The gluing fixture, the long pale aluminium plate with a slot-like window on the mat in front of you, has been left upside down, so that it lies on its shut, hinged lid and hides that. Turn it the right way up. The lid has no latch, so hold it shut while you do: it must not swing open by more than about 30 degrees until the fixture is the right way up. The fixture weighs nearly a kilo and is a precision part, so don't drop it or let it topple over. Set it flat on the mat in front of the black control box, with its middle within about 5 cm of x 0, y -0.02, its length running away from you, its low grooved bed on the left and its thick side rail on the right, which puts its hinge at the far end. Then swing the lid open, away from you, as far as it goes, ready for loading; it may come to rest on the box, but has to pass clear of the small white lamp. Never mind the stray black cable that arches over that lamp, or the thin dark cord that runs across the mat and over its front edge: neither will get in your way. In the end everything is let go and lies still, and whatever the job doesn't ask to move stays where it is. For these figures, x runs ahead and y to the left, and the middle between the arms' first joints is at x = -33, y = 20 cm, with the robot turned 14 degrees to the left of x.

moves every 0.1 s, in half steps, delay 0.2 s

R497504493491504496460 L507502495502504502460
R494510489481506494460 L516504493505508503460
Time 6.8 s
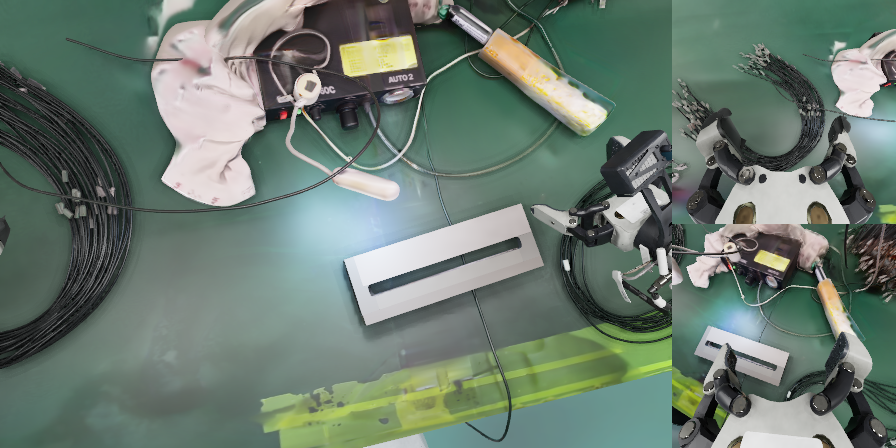C579 R588668295448558563578502562121e605650181 L417660274488557581599498515121e413646148

R486514481471508490460 L526510485509514506460
R485518474464512486460e559458512 L533514480509516508466
R478518469459512483467e572444525 L538516475511518508478
R481524463453510480482 L544516476513522509490
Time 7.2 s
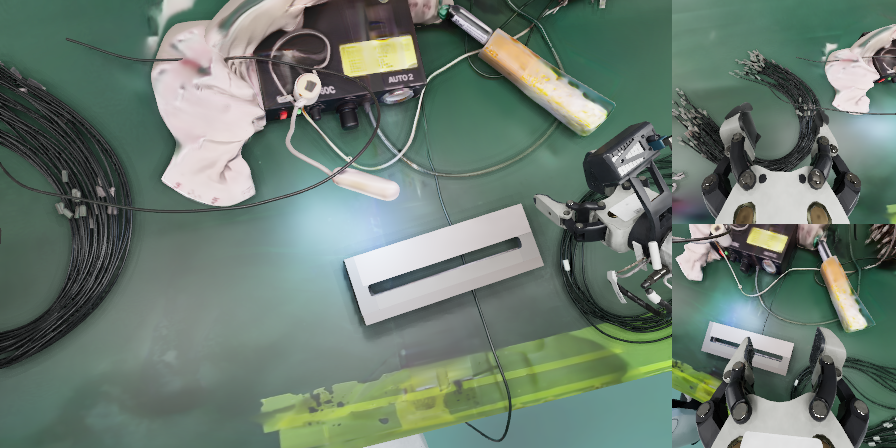C579 R587670293456570556583508555070e609648183 L421660273493552585600501508070e413645143

R479522465453510482495 L543520472510522510500
R479518471455512483500e560436574 L543520472510520510500
R479518471455514483500e565414583 L544520474511520508500
R486524467453512480500 L546520475511522508500
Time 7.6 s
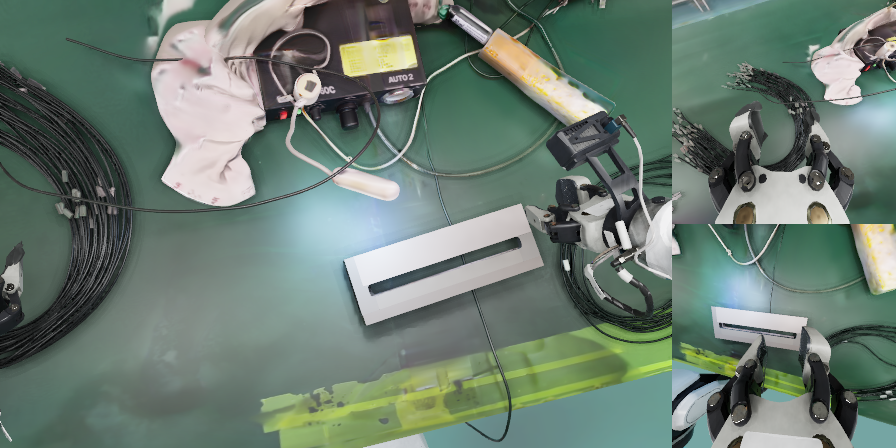C579 R583675285470590532590515542045e621637192 L429663268502543590599508494055e413641134

R484524468453514480500 L542520474510520510500
R488520469453516480500e523394607 L542522474510520510500
R488518469455518481500e501412602 L542522474511522508500
R489518473457520479500 L542522474510522510500
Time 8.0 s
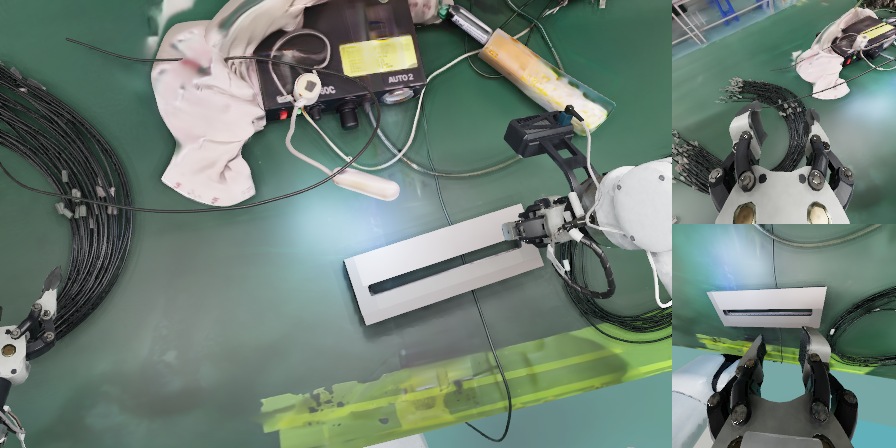C579 R579680278483599501595516525045e631620211 L438665264514534593596517480055e412637128

R480520467455528481500e472442596 L542522474510520510500
R477522463450538477500e463442599 L542520474511520508500
R474524458450550473500e459456590 L542520474511522508500
R468526455453560470500e460472577 L542520474510522510500
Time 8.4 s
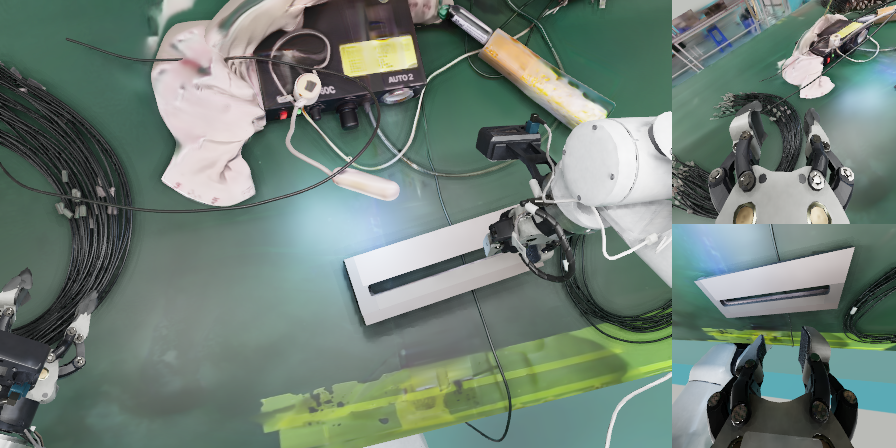C579 R574684272490597478598513512045e629609226 L447668259526526593591526467055e410634126

R463524460471566472500e472452558 L542520476510520510500
R456518477491538486500e478432549 L542520476513520509500
R483512482501538484500 L524514484507512506500
R489510485512544480500 L523512486505512505500
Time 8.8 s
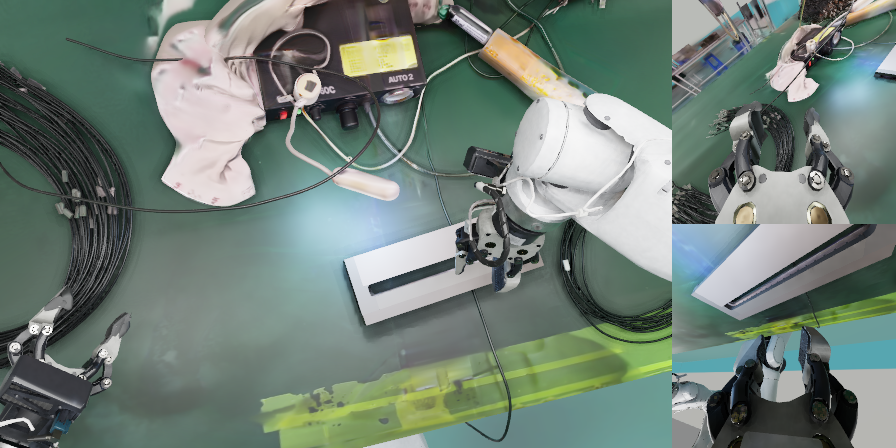C579 R566689264490591459597501478045e624602237 L455671254538520590583536457055e409632125

R488512487523556478500e487394514 L536510483511518508500
R485514483528564475500e503432495 L541516478512522511500
R482518476530570473500e509462487 L541516478512522511500
R480524469528574473500e503478495 L541516478512522511500
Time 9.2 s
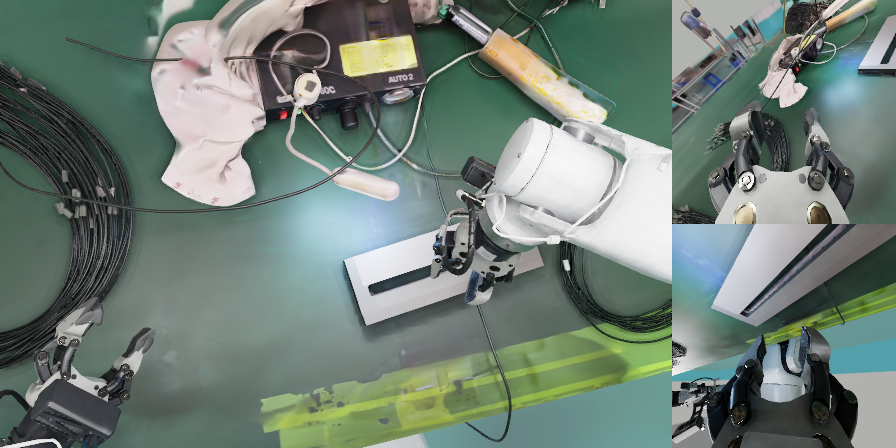C579 R559692262486594468590499457045e621589243 L462673251548516586575543450055e408632126

R481528463526576471500e493488507 L543516478513520509500
R487536463521580468500 L543516480513520509500
R494540462515580468500 L543516480513520509500
R500542461506568471500e459512541 L538512483513518509500
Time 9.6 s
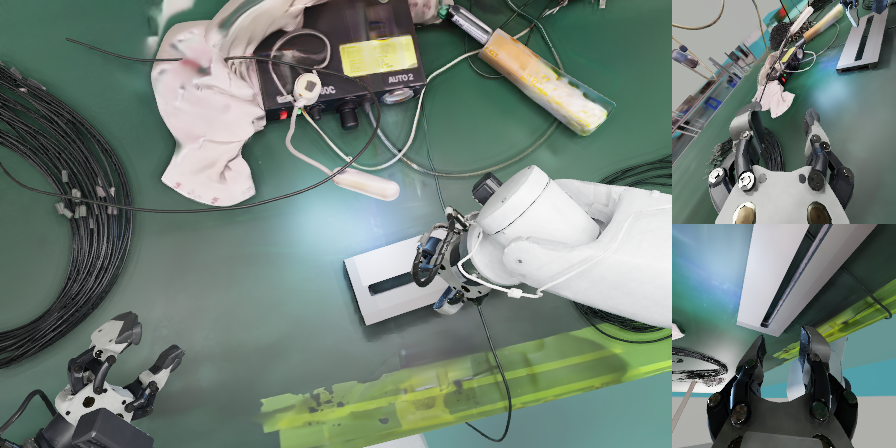C579 R552695262485598489570503429045e620586243 L471676246560512579563554444055e407633129

R496536469500544482500 L534510484511516506500
R490522490502524492500 L524508491507510504500
R495514495501516494500 L517506495504506503500
R496508499501508496500 L509502498
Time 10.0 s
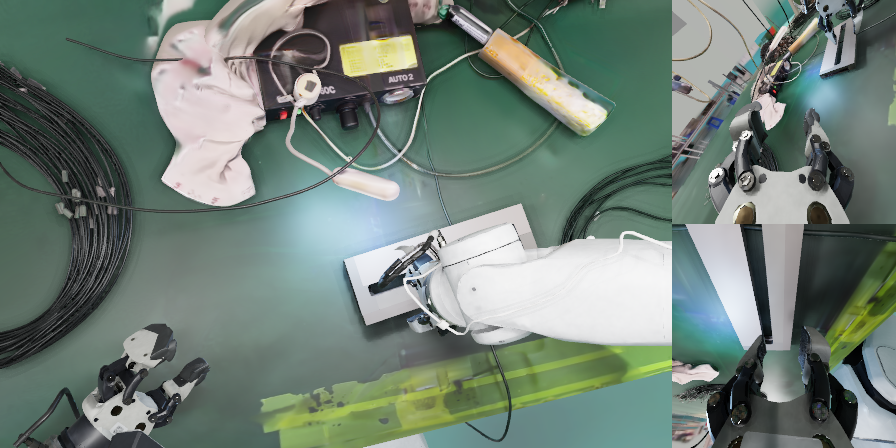C579 R551702258498600499534500406045e614588249 L478678242569509572553562442055e407635131

hold
hold
hold
hold
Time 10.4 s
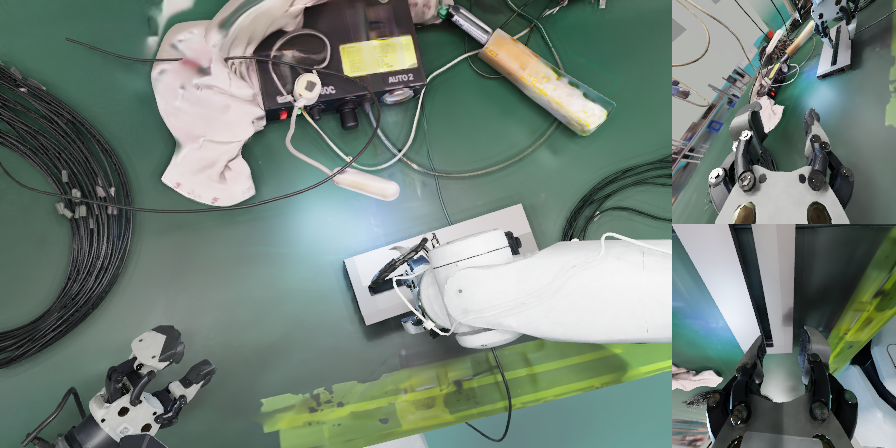C579 R551703257500600499530499405045e612589251 L480679242570509571551563441055e407636132

R500512500
R498526502502500502500
R498536500
R500542498
R501536496
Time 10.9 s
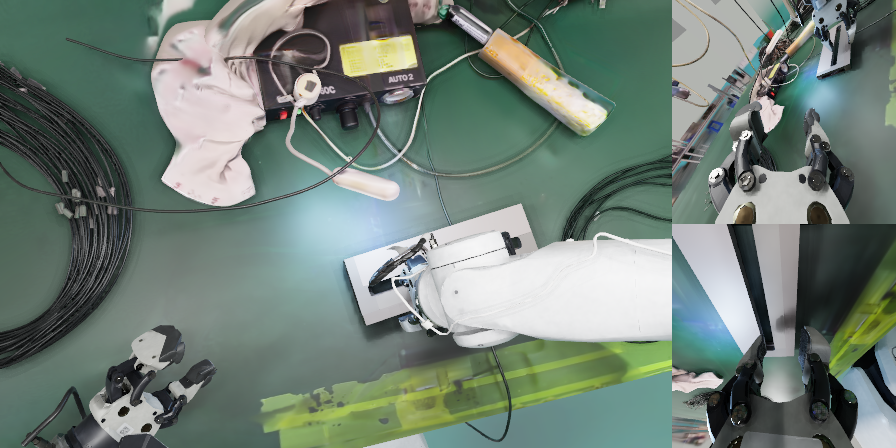C579 R550707258499600500529501404045e610590252 L480679242570509571551563441055e407636132

R503526496
R500516498
R500512500
R500506500
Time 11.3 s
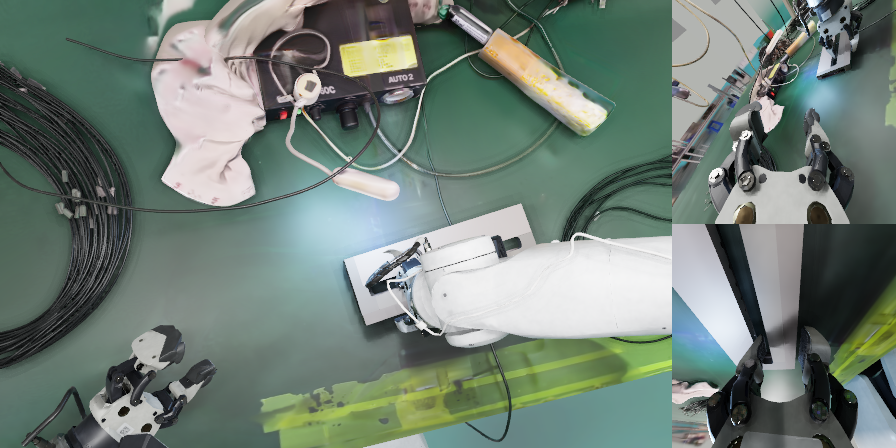C579 R550713257499600500529500404045e608593254 L480679242570509571551563441055e407636132

hold
hold
hold
R500500500500500500460 L505502497502504502500
R500500500500500500460 L509502496504506503500
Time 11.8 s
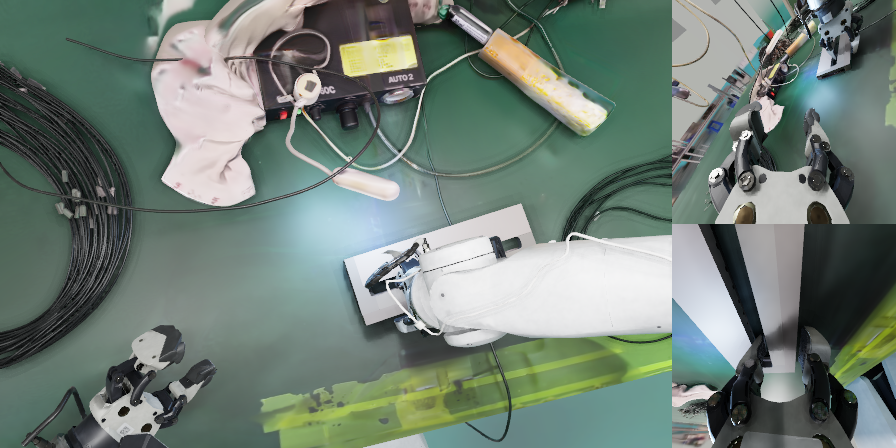C579 R550714257499600500529500404045e607594254 L480679242570509571551563441055e407636132

R500502500500500500464 L514504493505508503500
R500502500500500500464 L518506490507510506500
R500496498500498502464 L521508488507512506500
R499490494499496506490 L523506486507512506500
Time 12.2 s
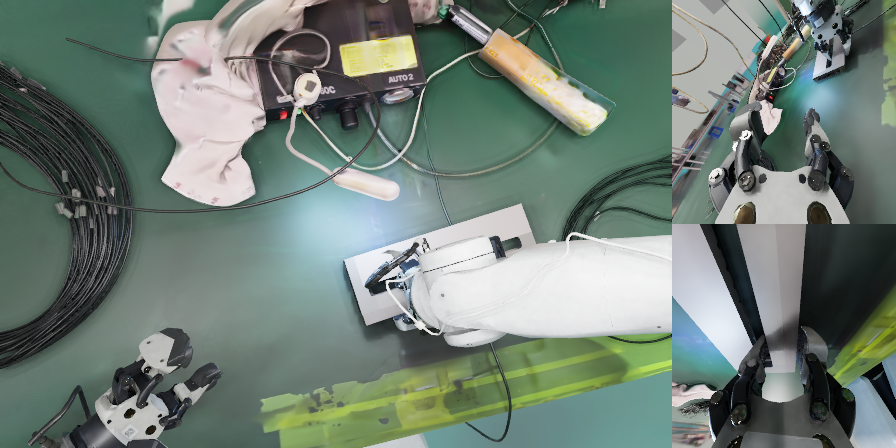C579 R550714257499600500530500404038e608594254 L482679241574509567546566441055e407636133

R501482486498490510490 L523508486509512506500
R500476480500482512490 L525506487509512506500
R501474478499476514490 L523508488507512506500
R501474476497470514490 L523506486509514506500
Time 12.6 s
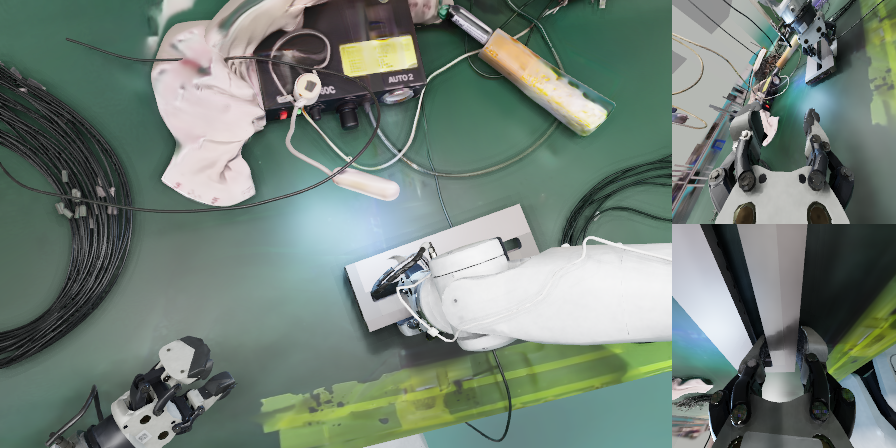C579 R551712255495600499535501406038e611593252 L487681237579508561538572441055e407637135

R505476476498468510490 L523508486509514506500
R504478478498470510490 L525506489507512506500
R504480480498470510490e531498468 L527506489507512506500
R506480483496468509490e529500469 L529508488509512504500
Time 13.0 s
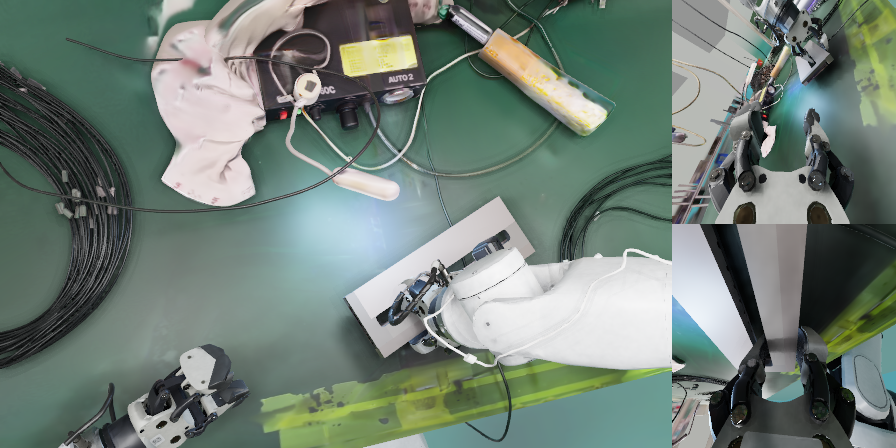C579 R552708249487599494555502417038e618590246 L492683235584509553528577442055e407639138

R503480484496468507490 L531510490509512504500
R505480487498468508490 L532510492507512506500
R505482485496468507490 L533506497507512506500
R507484487494468507490 L535506497507510506500
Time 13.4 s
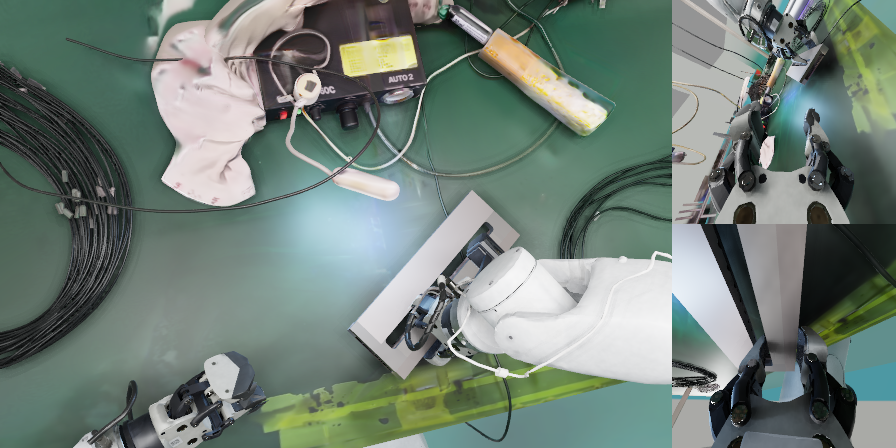C579 R554704245484598488574504433038e622589241 L498685232589509546520581445055e409641141

R506484491497468505490 L535508499505508503500
R509484494497468505490 L535508501504508503500
R508482491495468505490 L534508503504506503500
R509484494495468505490e475460523 L536508505504504501500
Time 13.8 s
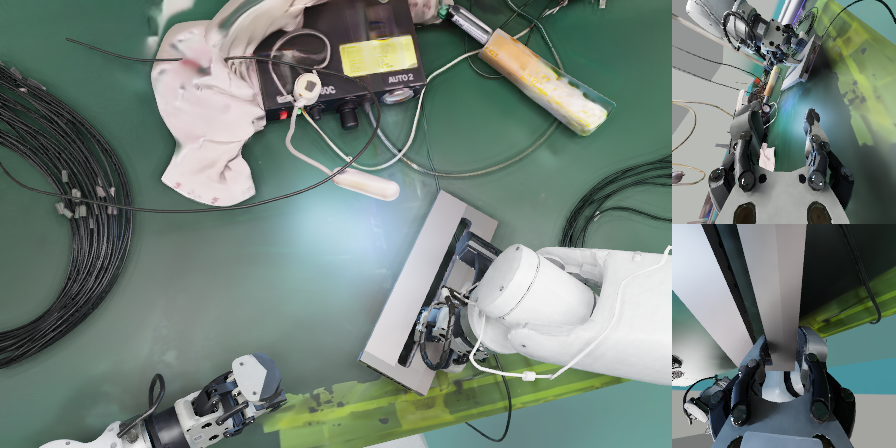C579 R556701241484597480588505452037e623587239 L505686231591510539513584447055e411644145

R509484496495468503490e467452532 L535508507
R513484498496466501490 L534506511502502502500
R508484500495466503490 L534506513
R508484500493466503490 L534506513
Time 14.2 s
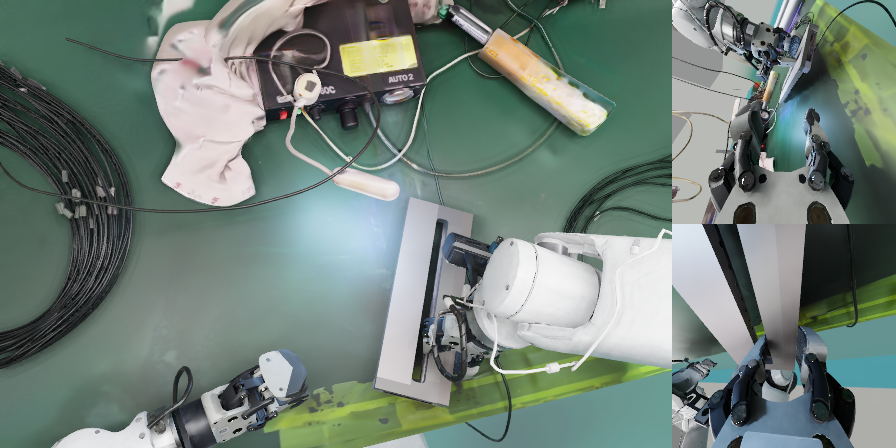C579 R558699239486595472597506475037e619581243 L513688233592511537511585449055e415647148

R508484500493466503490 L532508513
R506484499493468503490 L532506513
R507484497492468500490 L532506515
R506484499492466500490 L534506515
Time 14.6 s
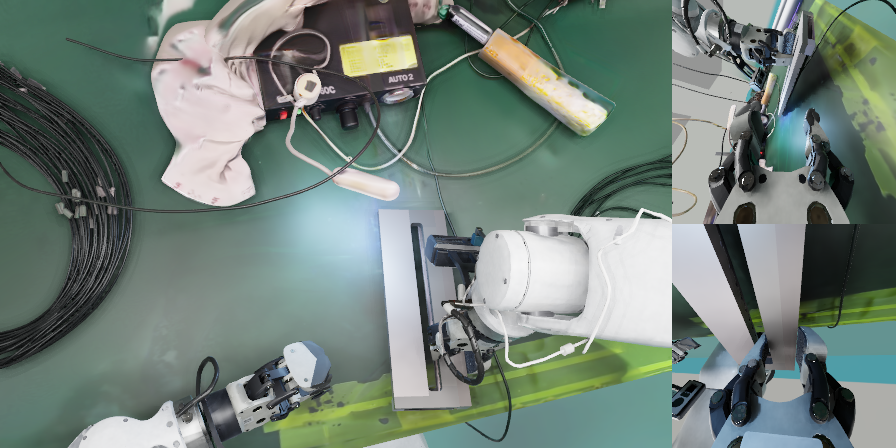C579 R560696238492593464600508499037e613575248 L520689235592511536510586449055e419650152

R504480499491468502490 L534508515
R501478496490468500490 L534508513
R501478494490472500490 L528506512
R498480491488476500490 L524504511
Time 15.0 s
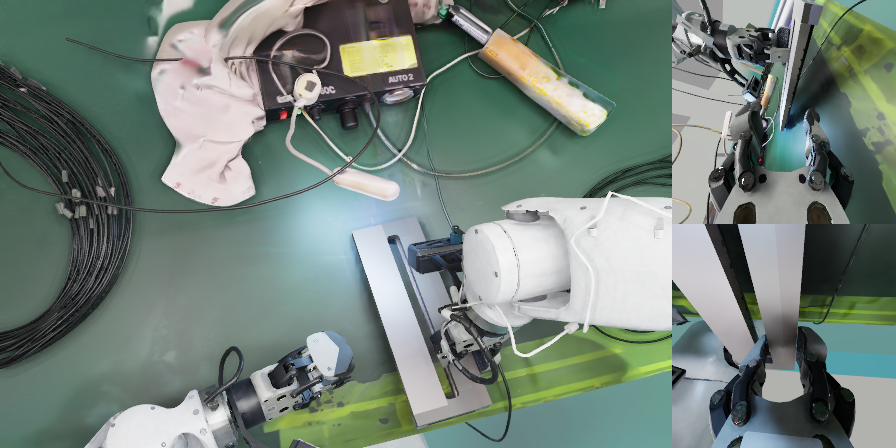C579 R562692237502590457597509522036e606571252 L527691238592511536510586449055e424653155

R500482490490486498490 L517504508
R498484489492492500490e496498501 L511504504
R497490493 L505502503
R494496499
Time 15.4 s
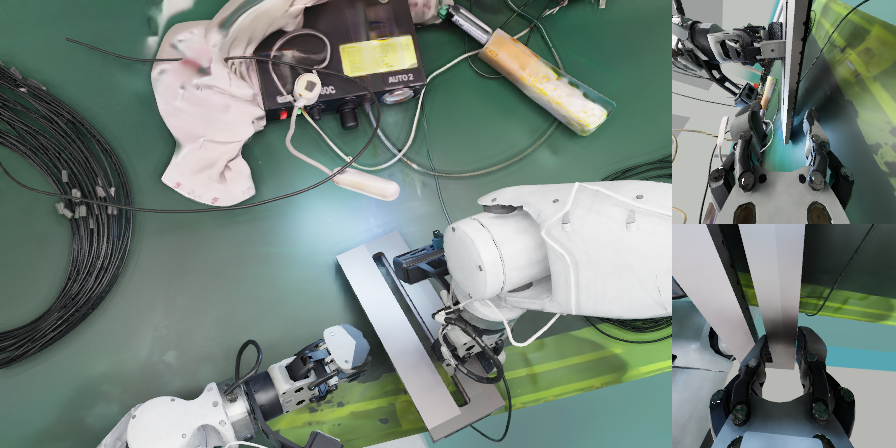C579 R562688235509587451593510535036e600569255 L531691240593511536510586449055e428654157

R496498499
R496498499
R496498499
R496498499
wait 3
L513506505503500496500
L529512510505498495500
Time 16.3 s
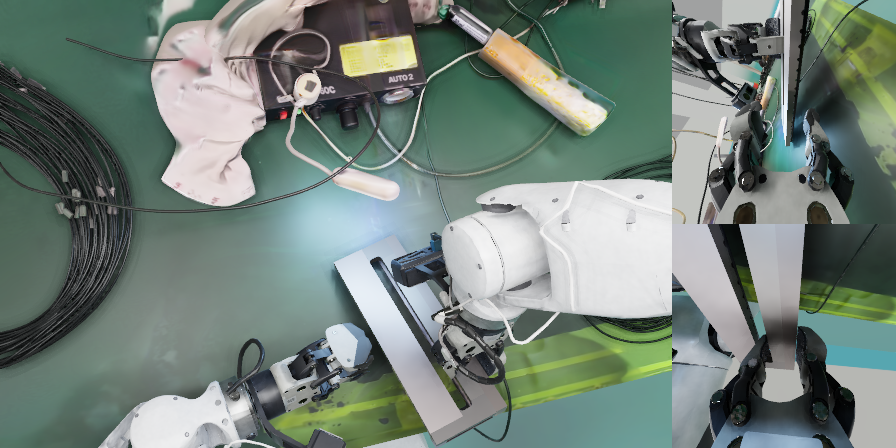C579 R562688234509586450593511536036e600569255 L532692240592511536510585449055e429655158

L551516519503498495500
L566516526503498495500
L566510528
L560508525
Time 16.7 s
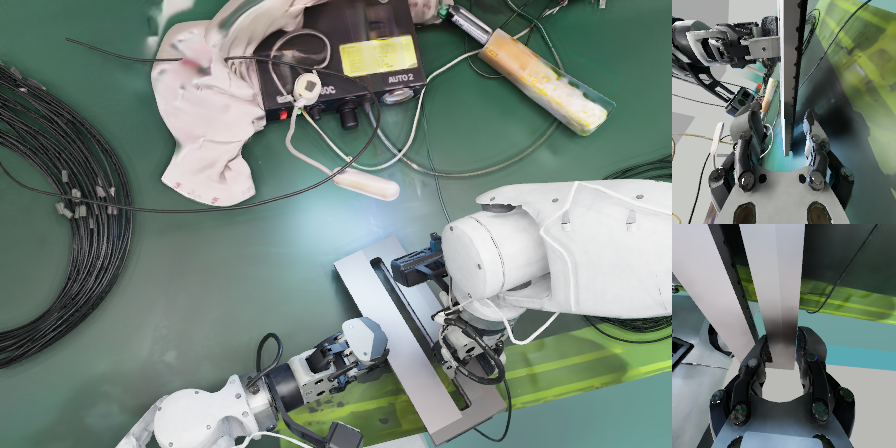C579 R562688234509586450593511536036e600569255 L539694243592507538513587452055e435656162

L545504521
L532502515
L513502507
hold
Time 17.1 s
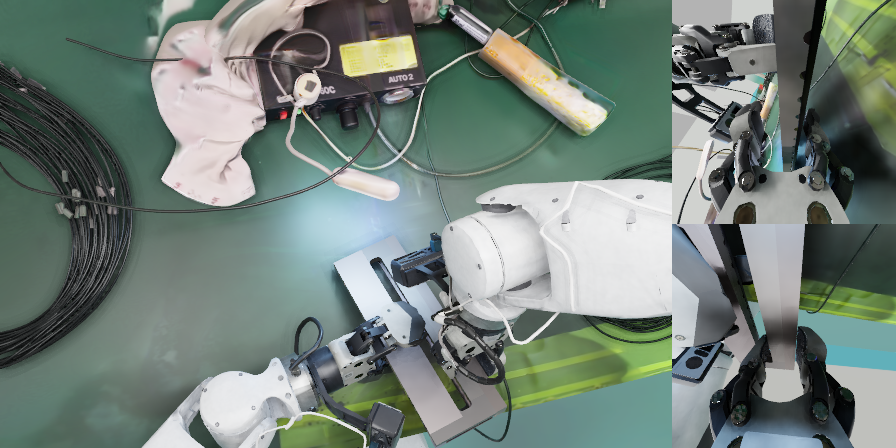C579 R562688234509586450593511536036e600569255 L550695248592506538514587452055e444657168

hold
hold
L498502500500500500460
L498502500500500500460
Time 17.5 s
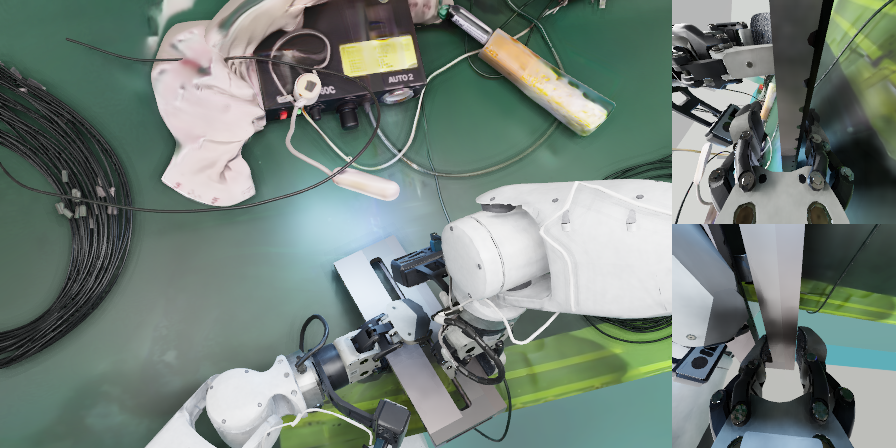C579 R562688234509586450593511536036e600569255 L551695248592506538514587452055e445657169

L498502500500500500460
L500496502500498500477
L500496502500498500484
L500496502500500500484
